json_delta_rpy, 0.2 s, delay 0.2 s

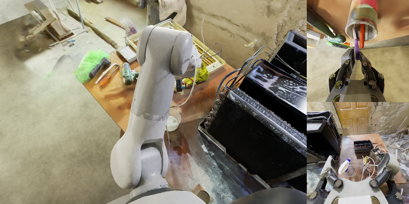R 457 -349 401, 93 26 -27, 26 -96 -1, 126. L 176 629 131, -48 34 -81, -40 -90 -14, 12. Camera -22 79 865, 20 52 -83, 93 -36 0

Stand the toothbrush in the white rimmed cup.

{"left": {"position": {"x": 2.1, "y": -1.2, "z": 7.4}, "rotation": {"roll": -0.6, "pitch": 0.0, "yaw": 0.0}, "grip": 0.21}}
